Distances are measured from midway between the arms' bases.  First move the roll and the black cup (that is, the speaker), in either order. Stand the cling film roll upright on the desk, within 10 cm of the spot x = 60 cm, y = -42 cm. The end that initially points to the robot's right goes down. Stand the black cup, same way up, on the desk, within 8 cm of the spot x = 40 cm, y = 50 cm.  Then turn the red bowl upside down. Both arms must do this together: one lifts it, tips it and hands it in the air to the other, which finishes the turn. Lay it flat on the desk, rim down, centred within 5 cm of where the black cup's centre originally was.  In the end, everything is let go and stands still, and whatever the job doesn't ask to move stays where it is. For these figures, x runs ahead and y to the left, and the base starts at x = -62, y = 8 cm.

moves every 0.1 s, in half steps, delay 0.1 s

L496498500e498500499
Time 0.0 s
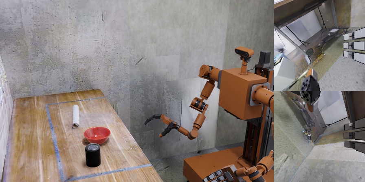C520 R543804818453582466550493414114e651760857 L630813632426530439436500577121e720759652 E500519

L482492497496504505500e493498497
L465484496491508512500e487498495
L449474494488510515500e479496494
L432466494486514520500e471494491
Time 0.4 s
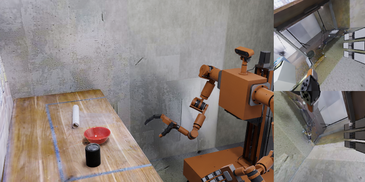C520 R543804818453582466550493414114e651760857 L624810632422522442441500580121e717758650 E500519

L417456493482518525500e464492487
L408446495477522528500e461490485
L398434498471526532500e455486483
L393424500468530535500e451484482
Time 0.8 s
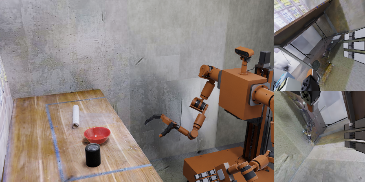C520 R543804818453582466550493414114e651760857 L605798632411495455455504589121e710756648 E500519

L389414505465532536500e446480480
L387404511463534537500e444476479
L389394518457538540500e442472478
L393388524452540542500e441468476
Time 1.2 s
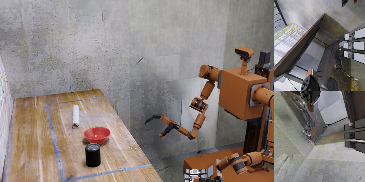C520 R543803818453582466550493414114e651760857 L582779635409461487478521595121e699751643 E500519

L397382530450542541500e441464476
L406380535447544540500e439458475
L414380540442546540500e439456475
L424384544438546541500e443452476
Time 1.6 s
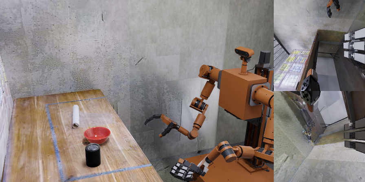C520 R543803818453582466550493414114e651760857 L562755644429440537498554584121e687743638 E500519

L434388544435546537500e445448475
L444392541429546535500e445444475
L452400537427544535500e449442477
L458408531426542532500e453440478
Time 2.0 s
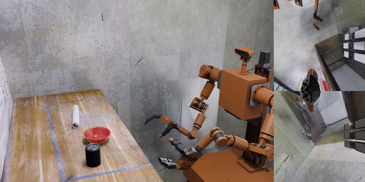C520 R543803818453582466550493414114e651760857 L551733654466458584503589545121e676732633 E500519

L464416523423540529500e455436479
L467422513422536526500e458434480
L471428504423534524500e462434481
L473430492421530522500e466436483
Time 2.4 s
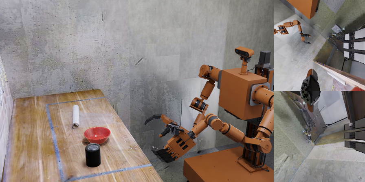C520 R543803818453582466550493414114e651760857 L544718658497510599489599490121e668720629 E500519

L475430482422526520500e470436484
L478430474425522517500e474436484
L478430466428518516500e480440486
L480428463430514515500e483444489
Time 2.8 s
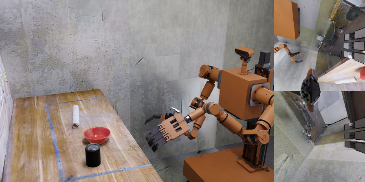C520 R543803818453582466550493414114e651760857 L540706653509563577472576442121e662707625 E500519

L482428461436512512500e485446490
L485430460440508512500e489450489
L486432463447506510500e490456492
L489438466454504508500e491460495
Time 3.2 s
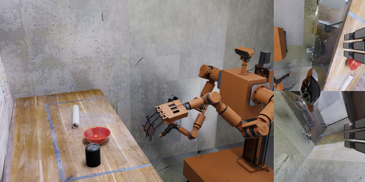C520 R543803818453582466550493414114e651760857 L537692645508591541462541417121e660697623 E500519

L492444471461502507500e495466496
L494452476468502505500e495474496
L496464483479502505500e497482497
L497478490489500502500e498488499
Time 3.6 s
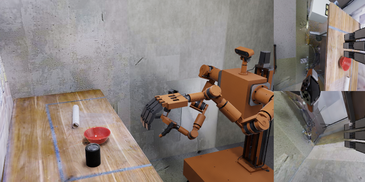C520 R543803818453582466550493414114e651760857 L536683641504598519459519411121e659692622 E500519

L500490496e497494501
L501494498
hold
hold
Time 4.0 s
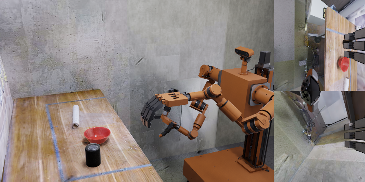C520 R543803818453582466550493414114e650760857 L536682639504599517460517410121e659691622 E500519

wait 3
R499500502e500500500
R493500506501504498500e496500499
R487500512501508496500e493500497
R482500519501512496500e489498496
R478502526502514494500e486498493
R472502530501518492500e483498494
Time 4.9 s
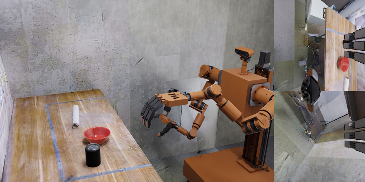C520 R540804822453584472543493410114e648760856 L536682639504599517460517410121e659691622 E500519

R468504533500522487500e480498490
R468504535501522485500e478496490
R469506537501524485500e476496489
R469508537500526483500e471494487
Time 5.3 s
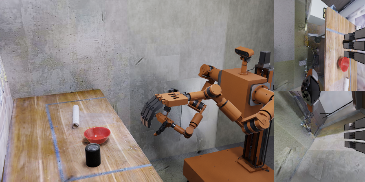C520 R533805830458589481526491404114e644759854 L536682639504599517460517410121e659691622 E500519

R470508534500526478500e469494486
R474510531498524476500e468492488
R476512525495522474500e466492487
R479512516493522472500e463490484
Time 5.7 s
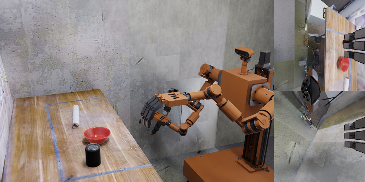C520 R528808837472595487506488401114e637758851 L536682639504599517460517410121e659691622 E500519

R482510508495520468500e460488481
R485508499493518467500e460486481
R488506487489514466500e460484483
R489502477488508463500e460482483
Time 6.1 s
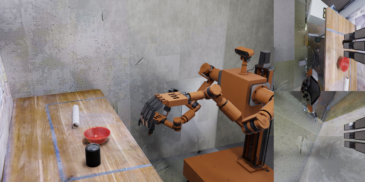C520 R525810838495599486489485402114e629755848 L536682639504599517460517410121e659691622 E500519

R489494466488504463500e460482483
R492486454488500463500e456478481
R493478446486494463500e458476482
R492468437484488464500e460476483
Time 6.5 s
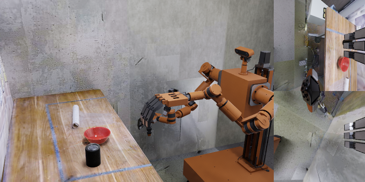C520 R524808829524595478484482403114e620751844 L536682639504599517460517410121e659691622 E500519

R491458433485484467500e460474483
R491448428486478469500e457472484
R491438426485474473500e459470485
R489426426483470477500e461470485
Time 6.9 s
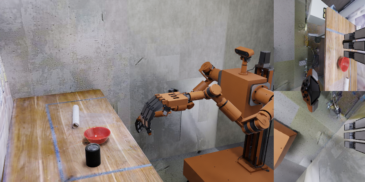C520 R524798814550583475494475403114e611745840 L536682639504599517460517410121e659691622 E500519

R489418427486466480500e461468483
R486408429487462484500e461466483
R487402433488460487500e463464484
R485396437489458494500e464464487
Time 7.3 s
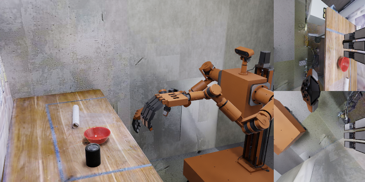C520 R521780800566573485517466407114e604739837 L536682639504599517460517410121e659691622 E500519

R485392443490456498500e466464487
R485388449491456501500e468464488
R485386456493456506500e470464489
R485386460494456511500e472464489
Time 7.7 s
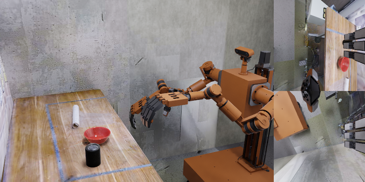C520 R519757790568573505547462420114e597731835 L536682639504599517460517410121e659691622 E500519

R485388465495458513500e474466490
R486388469496462516500e476464491
R486390474497464518500e478466492
R487394478499464521500e479468492
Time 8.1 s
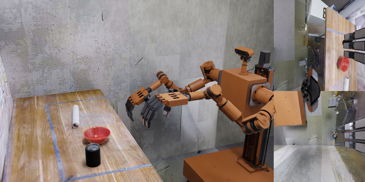C520 R516734784555580523572468438114e592724833 L536682639504599517460517410121e659691622 E500519

R489398483499468521500e483470494
R490404486499472521500e483472494
R492412488500474522500e487474495
R493418489500476522500e489476496
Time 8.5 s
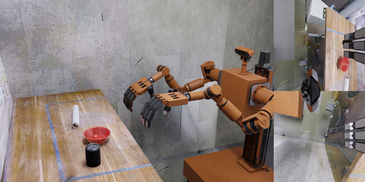C520 R514714781535587534588481457114e588718831 L536682639504599517460517410121e659691622 E500519

R495424492499480519500e488478498
R496436494500484517500e491482496
R498446495501486515500e493486497
R500458496500490513500e494488498
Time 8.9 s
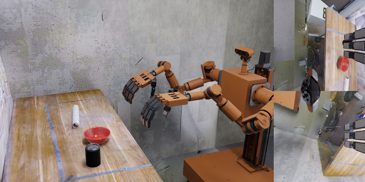C520 R513701780519591538595493468114e586714831 L536682639504599517460517410121e659691622 E500519

R499468497499494508500e496492499
R498482499e498494499
R498492499e498498499
R499498502
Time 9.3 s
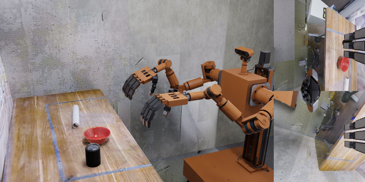C520 R512696779514591538596497471114e585713830 L536682639504599517460517410121e659691622 E500519

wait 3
B505500501
B510501502
B515501502
B518501502
B519502502
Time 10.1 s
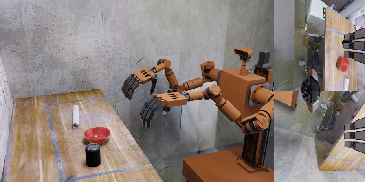C520 R510696778514592538596497471114e583713829 L533682638504599517460517410121e657691621 E500519

B520502502
B520502502
B520503502
B520503502
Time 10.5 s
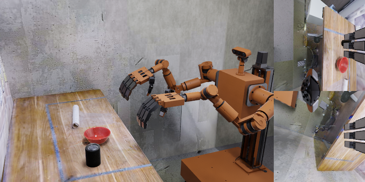C520 R505696776514592538596497471114e578713827 L529682636504599517460517410121e652691619 E500519

B520503502
B520503502
B520503502
B520503502
